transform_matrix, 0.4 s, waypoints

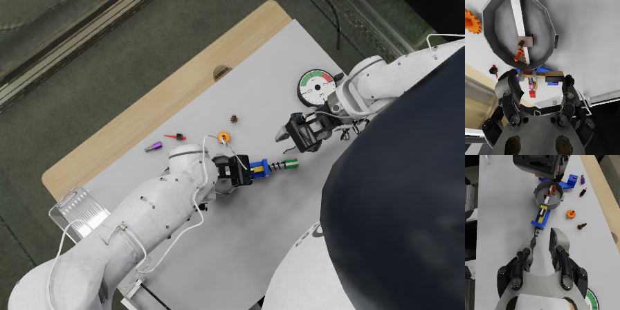R 271 -133 118, 14 81 -57, 98 -17 0, 27. L 323 79 74, 2 1 -100, -87 49 -2, 83. Camera 189 84 1082, 14 -12 -98, -63 -78 0
right matrix: 0.099 0.985 0.142 0.271 0.566 -0.173 0.806 -0.133 0.818 0.000 -0.575 0.118; gripper: 0.027
left matrix: -0.493 -0.870 0.022 0.323 -0.870 0.493 0.005 0.079 -0.015 -0.016 -1.000 0.074; gripper: 0.083

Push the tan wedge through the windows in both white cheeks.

right gripper: 0.026
left matrix: -0.457 -0.889 0.002 0.305 -0.889 0.457 0.002 0.080 -0.003 -0.001 -1.000 0.072; gripper: 0.060
